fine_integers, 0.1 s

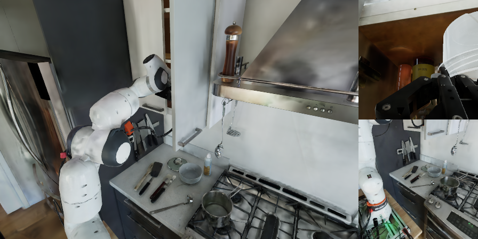R 720 152 640, 68 -12 -72, 14 99 -2, 7. Camera -64 -490 988, 67 60 -44, 66 -75 0
72011,15231,63957,1628,23715,-939,663

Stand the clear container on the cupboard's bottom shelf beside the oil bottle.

75427,14623,65541,2286,23535,-1028,0
